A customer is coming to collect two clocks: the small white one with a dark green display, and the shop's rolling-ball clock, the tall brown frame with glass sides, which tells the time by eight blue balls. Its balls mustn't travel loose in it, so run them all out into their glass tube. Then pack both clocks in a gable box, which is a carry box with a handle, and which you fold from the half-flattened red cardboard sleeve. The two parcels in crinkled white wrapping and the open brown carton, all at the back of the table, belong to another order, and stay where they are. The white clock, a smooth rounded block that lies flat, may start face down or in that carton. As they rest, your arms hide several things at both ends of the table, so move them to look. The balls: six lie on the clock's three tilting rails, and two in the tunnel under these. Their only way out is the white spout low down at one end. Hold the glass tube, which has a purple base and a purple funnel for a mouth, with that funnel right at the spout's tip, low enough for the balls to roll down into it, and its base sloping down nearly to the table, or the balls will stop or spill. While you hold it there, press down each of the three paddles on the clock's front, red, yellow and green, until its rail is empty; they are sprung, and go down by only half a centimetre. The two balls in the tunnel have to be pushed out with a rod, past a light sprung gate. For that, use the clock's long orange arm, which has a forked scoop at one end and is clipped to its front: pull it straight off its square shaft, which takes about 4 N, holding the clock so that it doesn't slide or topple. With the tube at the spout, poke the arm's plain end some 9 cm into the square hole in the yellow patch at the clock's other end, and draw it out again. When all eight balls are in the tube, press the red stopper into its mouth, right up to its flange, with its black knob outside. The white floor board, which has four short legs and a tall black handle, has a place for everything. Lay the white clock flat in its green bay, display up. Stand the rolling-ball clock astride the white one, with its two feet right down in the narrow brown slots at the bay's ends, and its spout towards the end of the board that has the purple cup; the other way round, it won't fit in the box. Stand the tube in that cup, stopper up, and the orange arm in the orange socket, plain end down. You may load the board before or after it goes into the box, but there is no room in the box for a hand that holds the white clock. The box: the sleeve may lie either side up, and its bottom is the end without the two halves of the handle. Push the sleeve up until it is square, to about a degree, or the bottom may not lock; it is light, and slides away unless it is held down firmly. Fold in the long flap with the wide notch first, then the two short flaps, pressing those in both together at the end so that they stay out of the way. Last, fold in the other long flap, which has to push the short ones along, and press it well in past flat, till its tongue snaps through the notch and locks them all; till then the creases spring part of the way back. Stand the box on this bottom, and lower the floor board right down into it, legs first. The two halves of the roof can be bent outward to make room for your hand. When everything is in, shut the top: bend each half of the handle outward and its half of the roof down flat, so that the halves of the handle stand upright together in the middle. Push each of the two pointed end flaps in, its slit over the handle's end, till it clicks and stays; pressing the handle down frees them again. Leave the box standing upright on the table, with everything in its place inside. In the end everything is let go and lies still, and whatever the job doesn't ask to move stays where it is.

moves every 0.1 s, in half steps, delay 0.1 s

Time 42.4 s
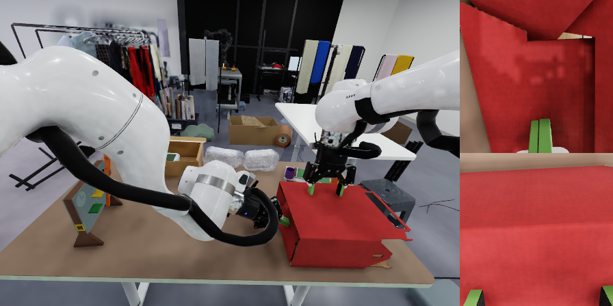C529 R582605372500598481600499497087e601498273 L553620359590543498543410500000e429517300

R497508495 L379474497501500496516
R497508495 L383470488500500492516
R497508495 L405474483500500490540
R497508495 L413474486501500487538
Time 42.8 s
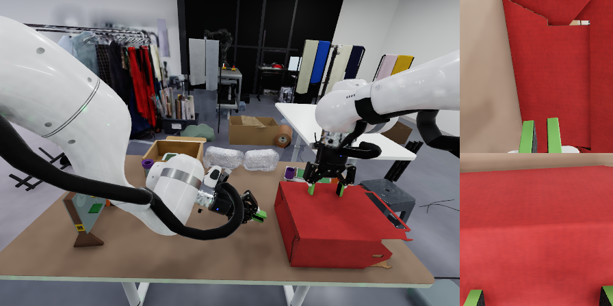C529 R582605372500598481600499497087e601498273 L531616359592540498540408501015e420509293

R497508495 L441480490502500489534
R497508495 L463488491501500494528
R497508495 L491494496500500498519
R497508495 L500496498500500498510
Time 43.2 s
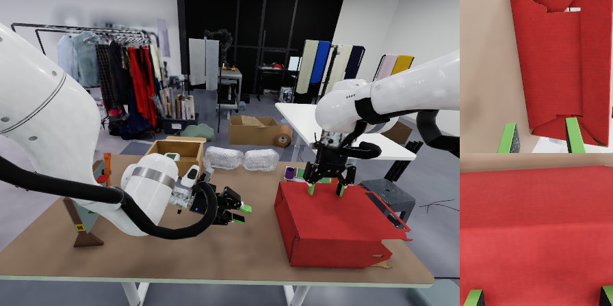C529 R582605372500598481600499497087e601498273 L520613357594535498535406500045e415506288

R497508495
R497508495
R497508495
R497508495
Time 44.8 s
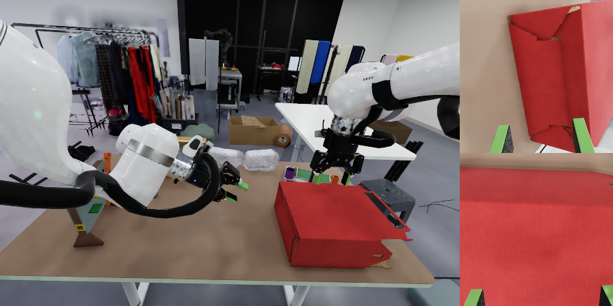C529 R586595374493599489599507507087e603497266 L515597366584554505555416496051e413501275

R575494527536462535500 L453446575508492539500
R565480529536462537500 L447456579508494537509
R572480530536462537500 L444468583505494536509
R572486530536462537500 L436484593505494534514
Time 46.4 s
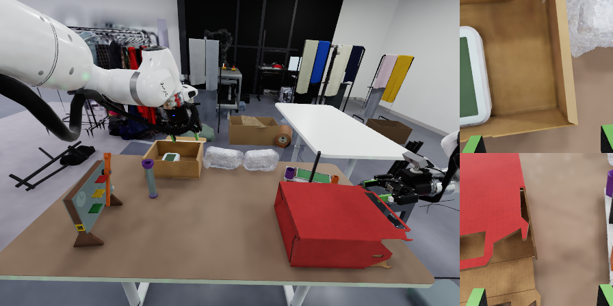C529 R630611386405530507510508599079e630522309 L461592433514595528599486499088e413514302

R491516504512488510465 L420536574503498516500
R503490504505496503475 L428532566505498515500
R502486500502498502486 L437530560505498513500
R498492502 L458518542504498507500
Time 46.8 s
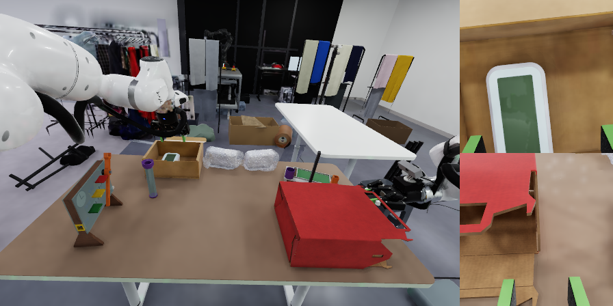C529 R629617387403524502503501600041e634529314 L445600447503595530600497500088e413521311

R496492501 L473510528501498504500
R500492502 L492500512
R500492502 L497496505
R500492502
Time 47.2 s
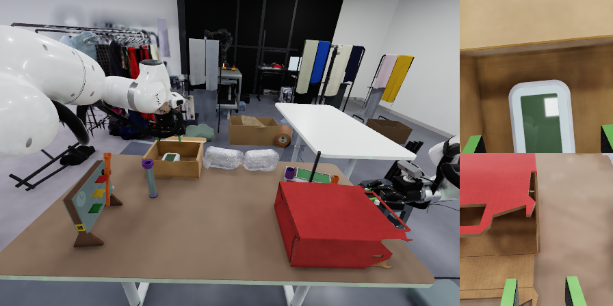C529 R628616387403524502502501600040e634529314 L440602451500595530600499501088e413525315

R500492500
R500492500
R500494500
R500494500
R500494500
R500494500
R500494500
R500494500
hold
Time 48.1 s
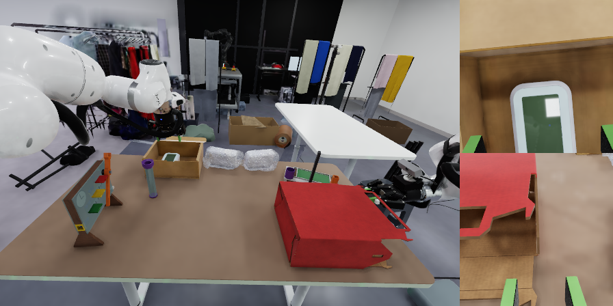C529 R628616387403524502502501600040e634529314 L440602451500595531600500501088e413525315

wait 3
R459504498500500500495 L500528500494500501500
R420512498500500500495 L498556498490500500500
R392518500500500500493 L498574500486502501500
R398518503 L498566500487502499500
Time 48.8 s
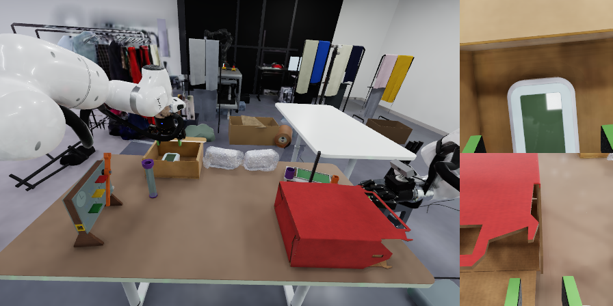C529 R618617387403523500501501600035e630526313 L440609451499597526600500501088e414528317

R423510502502502500492 L500554498487500499500
R433508500502502500494 L500554500487500499500
R445504499500502500489 L502554502490502500500
R453504502500502500493 L503550504494502499500
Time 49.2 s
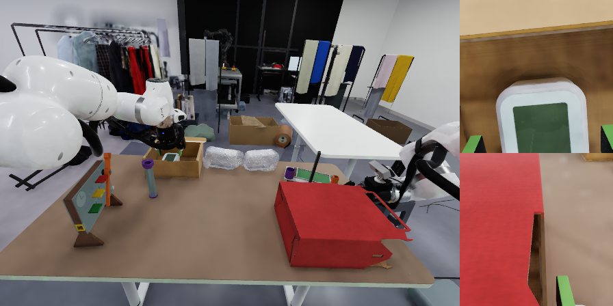C529 R601619386403523500500501600025e624522312 L439622450500598517600500501088e414535323

R478502503500502500475 L502542500496500499500
R494498501502502500480 L500538500
R502500502500502500483 L500522502498500500460
R500502502500502500493 L503506504500502500460
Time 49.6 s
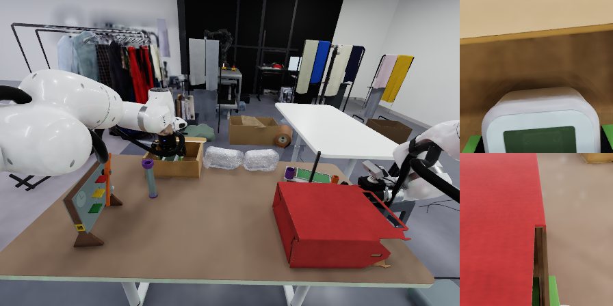C529 R597619387403523501501500600005e622520311 L439630450500599514600500501086e415539325

R498502500 L504496501500500500460
L502500498498500500460
L500502498498500500460
L500500500500500500460
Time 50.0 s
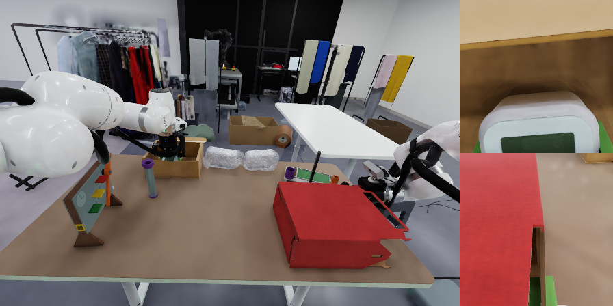C529 R597619387403523501501500600004e622520311 L439630451500599514600500501074e415540326

hold
hold
hold
hold
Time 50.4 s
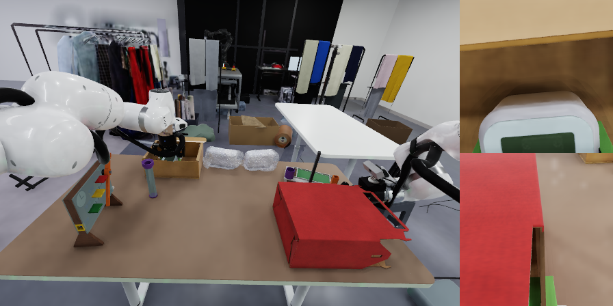C529 R597619387403523501502500600004e622520311 L439630451500599515600500501074e415540326

hold
hold
hold
R495476495495504495496 L501488504
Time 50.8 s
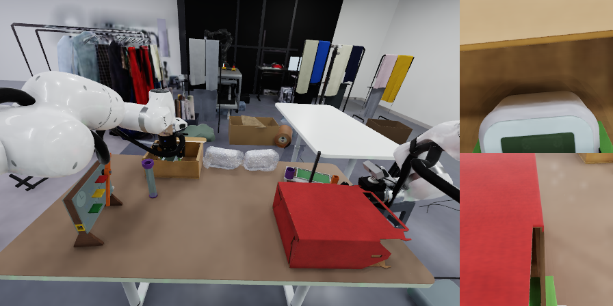C529 R597619387403523501502500600004e621519310 L439630451500599515600500501074e416540326

R489452488490508490496 L500476508
R474428465479522476496 L498456509
R464422446469532468496 L497448507
R453426434466536464496 L499442504502502500490
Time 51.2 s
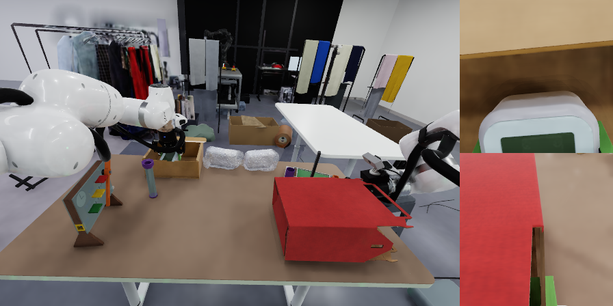C529 R594610383407535508513512598004e617510297 L439625452500599515600500501074e416539325

R450426435466534464496 L499438504
R453434440466534464496 L496434501506500501490
R448436437466534464496 L498430498509500502490
R442440437464534465496 L498428492511500502490
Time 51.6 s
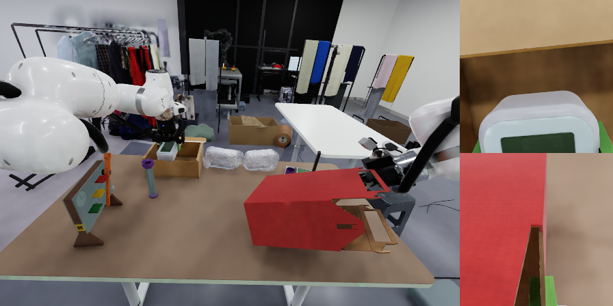C529 R584596371423561519543528586004e609496259 L439612453500598519600500500074e415535323

R443444441464536465496 L498430488510498500490
R437450442464536465496 L495446475506498501490
R434452440464536463496 L496460462
R428458441464536463496 L499478465
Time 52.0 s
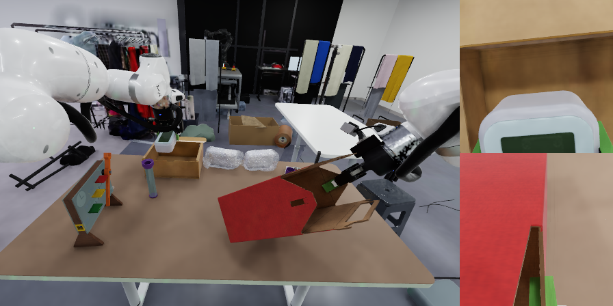C529 R571586359445582517570533564004e603499233 L439598449501597524600499500074e415526316

R427462444462536463496 L499486484
R422468451462536463496 L495498497
R421474455462536463496
R414482461464534463496
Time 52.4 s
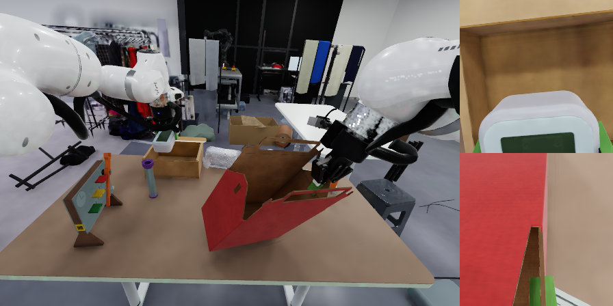C529 R555579347472596504591525534004e596501228 L439596446500597524600500500074e415522312

R413490463464534463496
R407502468464536465496
R404510473462536465496
R445516489477520478496
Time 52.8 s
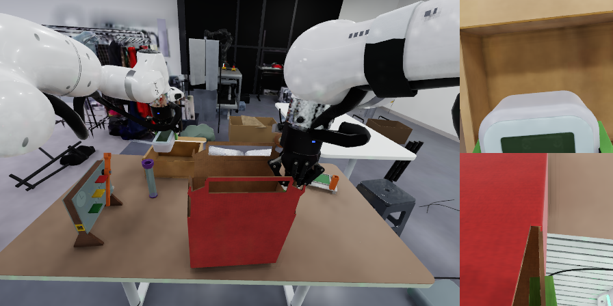C529 R536580338495598483600506505004e591498241 L439596446500597524600500500074e415522312

R486514503492504491496
R517510503
R505508495
R500504498
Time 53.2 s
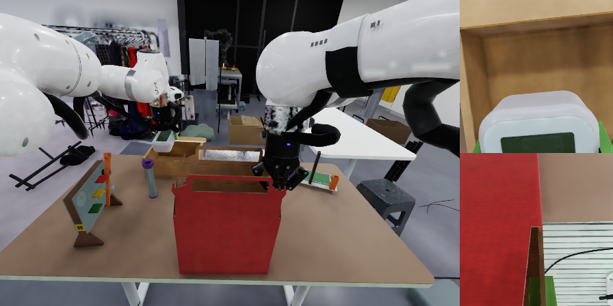C529 R531583338501597477600499500004e590497252 L439596446500597524600500500074e415522312

R502506502
R502506502500502500520
R502504502500502500520
R502504502500502500519
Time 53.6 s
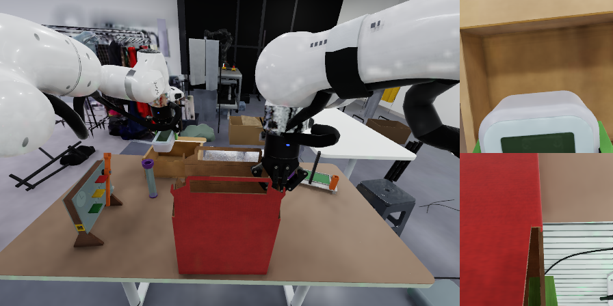C529 R531583338500597477600500500009e590497251 L439596446500597524600500500074e415522312

R504502497498500498509
R504502497
R504502497
R504502497
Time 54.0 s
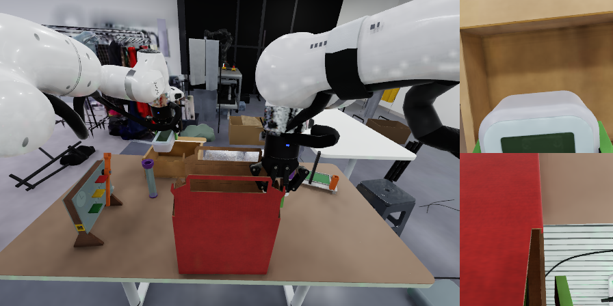C529 R531583338500597477600500500024e590497251 L439596446500597524600500500074e415522312

R504502497
R504502499
hold
hold
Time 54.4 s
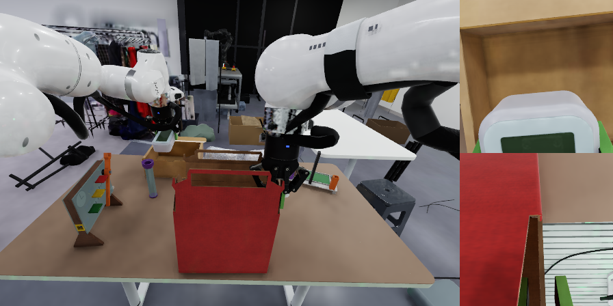C529 R531584338501597476600499500024e590497252 L439596446500597524600500500074e415522312

hold
hold
hold
hold
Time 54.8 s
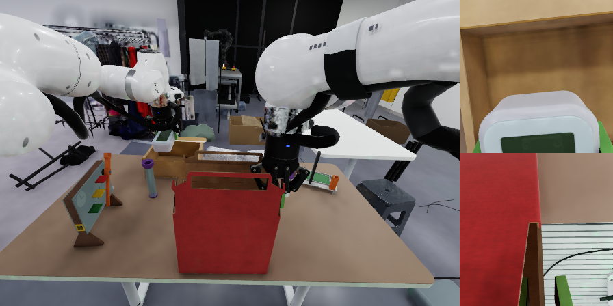C529 R531584338501597477600499500024e590497252 L439596446500597524600500500074e415522312

hold
hold
hold
hold
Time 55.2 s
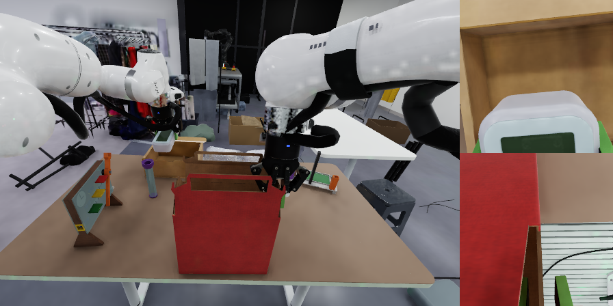C529 R531584338501597477600499500024e590497252 L439596446500597524600500500074e415522312

R500466508500500500505
R499432515500500500505
R499408516500500500505
R501414512
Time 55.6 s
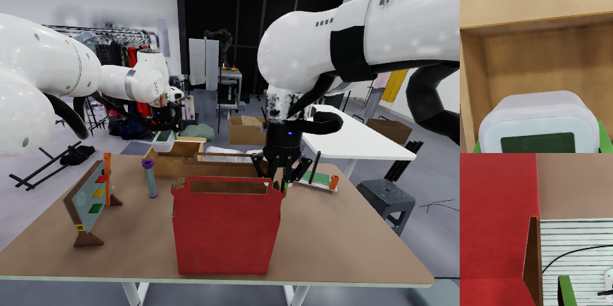C529 R531575340501597477600499500029e590497252 L439596446500597524600500500074e415522312

R500422508
R499416506
R529450541502506500500
R559488577506510499500
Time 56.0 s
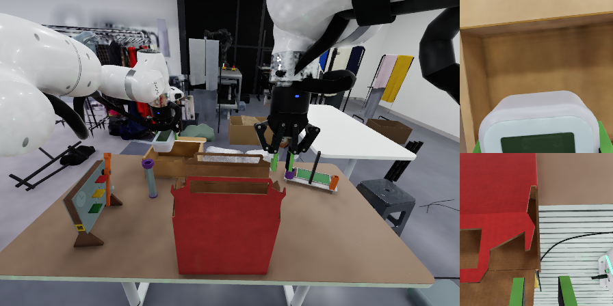C529 R532558342501598478600499499029e591497255 L439596446500597524600500500074e415522312

R578516598506510501500
R569510594506510501500
R565498586508510498500
R566500588508510498500
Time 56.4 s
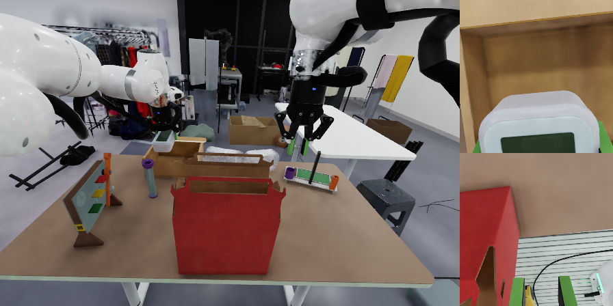C529 R547558360500598482600499491029e594497263 L439596446500597524600500500074e415522312

R568504592508510498500
R568504592508510498500
R566508590508510498500
R566514588508510500500
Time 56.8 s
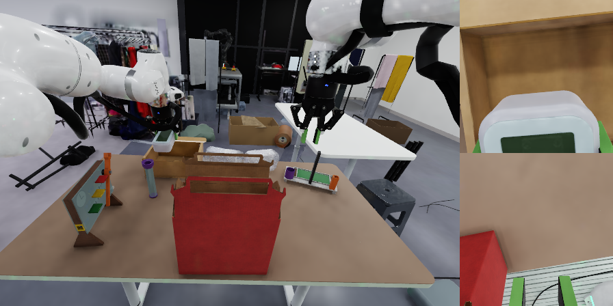C529 R562559379500599488598498482029e598498274 L439596446500597524600500500074e415522312

R563526587506510501500
R563532585506510499500
R560544583508510498507
R560550583508510498507
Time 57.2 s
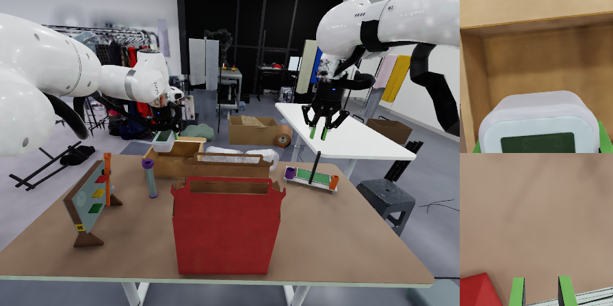C529 R575564397499600493597499474030e603502285 L439596446500597524600500500074e415522312

R560552579508510498509
R558554582506510499500
R553550577506508499506
R549544567506508499500
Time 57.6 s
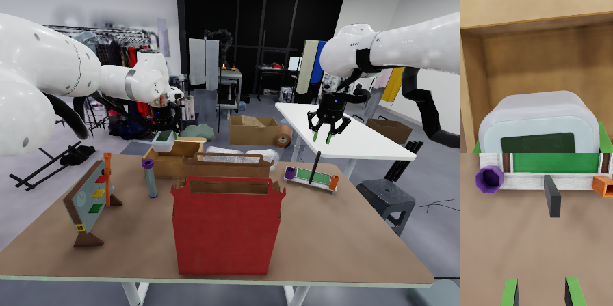C529 R588575413500600498594499467040e607506295 L439596446500597524600500500074e415522312

R530526545504504499500
R516516525502502500500
R502506510
R501502504
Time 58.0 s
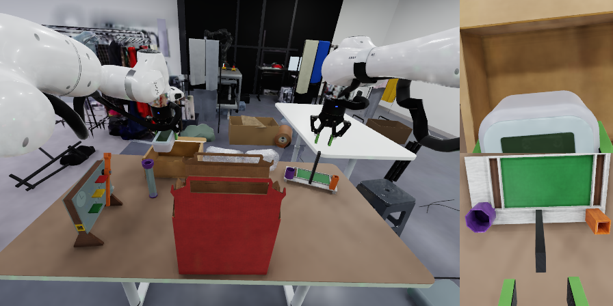C529 R595580421500600500593500464043e610510301 L439596446500597524600500500074e415522312

R498504502
R498504502
R498504502
R498504502
R498504502
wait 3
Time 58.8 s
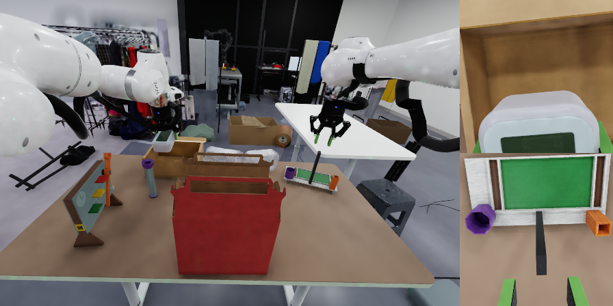C529 R594581421500600500593500464043e609511302 L439596446500597524600500500074e415522312

hold
R500538502502500500490
R503576504502500500490
R502586502502500500483
R502560502500500500491
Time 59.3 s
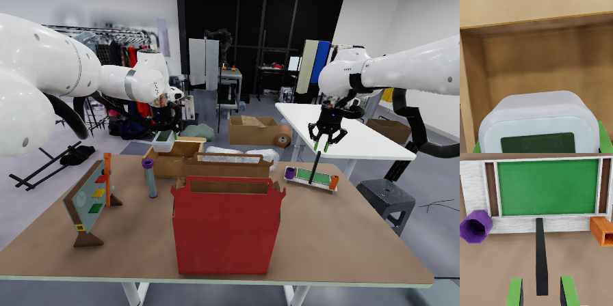C529 R595590422500600501593500464032e610511302 L439596446500597524600500500074e415522312

R500516498500500500469
R500502498500500498476
R500500498500500500478
R500500498500500500488
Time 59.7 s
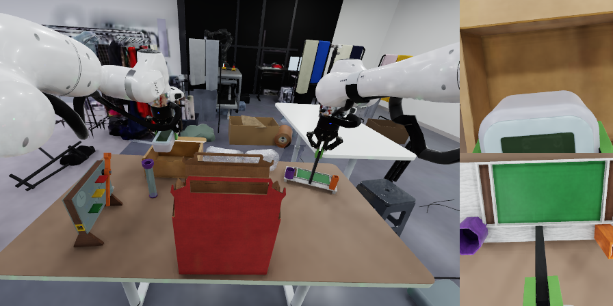C529 R595595422501600501593500464011e610511303 L439596446500597524600500500074e415522312

R500500498500500500489
R500500498500500500489
hold
R498476490
R494454483
R479448441500498500490
R466462407
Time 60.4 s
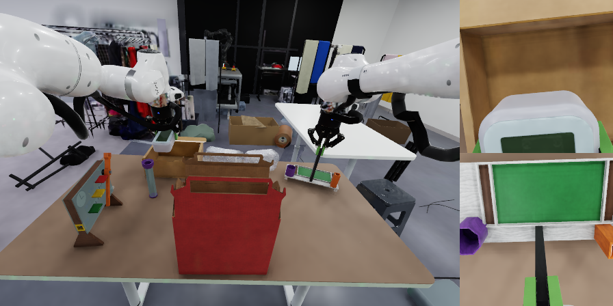C529 R594590419501600501593499464011e609509299 L439596446500597524600500500074e415522312

R446482401500494500490
R436484421502494502490
R413492455500492502490
R400498470500492500490
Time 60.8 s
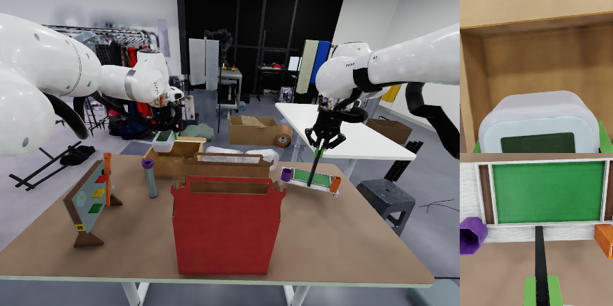C529 R582585402501600501595500468011e603502285 L439596446500597524600500500074e415522312

R388500483500492500490
R391498486500492500490
R393498488498490500490
R389498487498490500490
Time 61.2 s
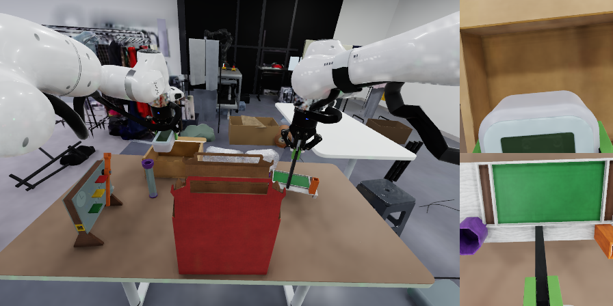C529 R559584398500600502597500475011e599502285 L439596446500597524600500500074e415522312

R388496485500492498490
R391496486500492498490
R390500484500490500490
R391502486500490500490
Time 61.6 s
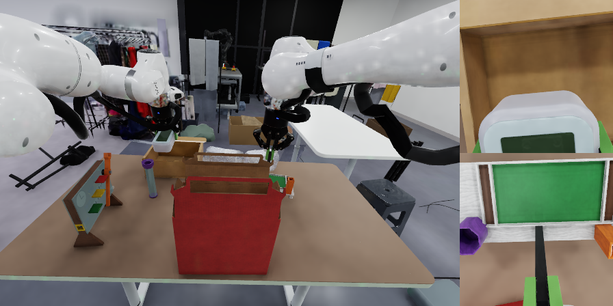C529 R535584395500600501598500482011e595505290 L439596446500597524600500500074e415522312

R393504486500492500490
R388502485500492498490
R389502487498492500490
R391502486498492498490
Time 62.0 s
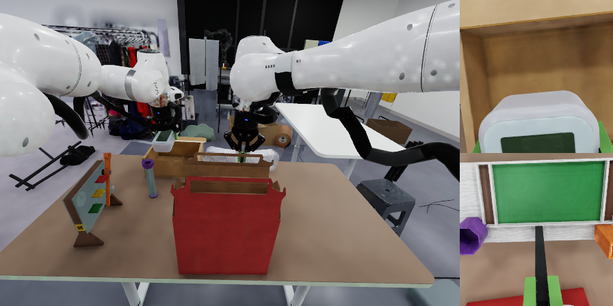C529 R512586391500600502599500489011e588510298 L439596446500597524600500500074e415522312

R393502486500490500490
R391502486500490498490
R390502484500492500490
R393502488500492498490
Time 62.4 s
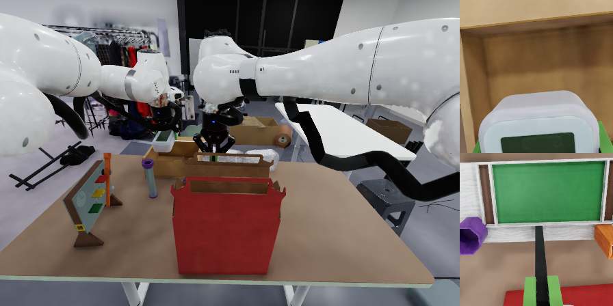C529 R489587388500600501600500496011e577520305 L439596446500597524600500500074e415522312

R427518495
R461536498500498498490
R495534503
R500520502
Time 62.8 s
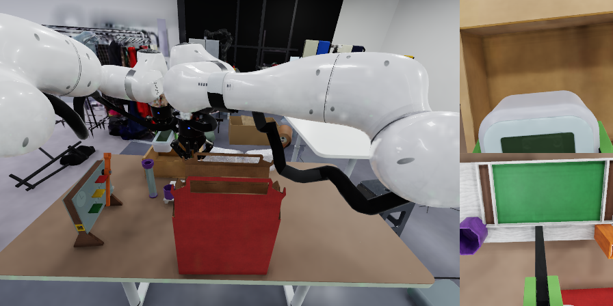C529 R475593386501600501600499499011e566530308 L439596446500597524600500500074e415522312

R502506498
R502504498
R502504500
R502504500
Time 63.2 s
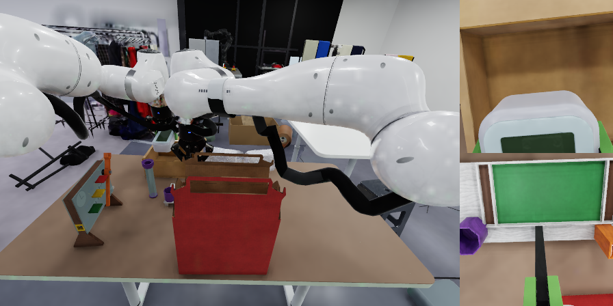C529 R475595386501600501600499499011e567530309 L439596446500597524600500500074e415522312

R500500500498500502515
R502498500498500502515
R502498500500500500515
R502498498500498500506
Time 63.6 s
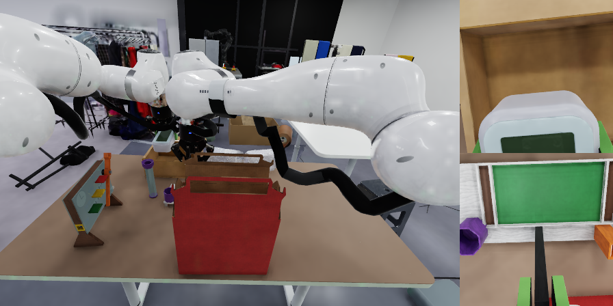C529 R475595387500600501600500499022e567530309 L439596446500597524600500500074e415522312

hold
hold
hold
hold
hold
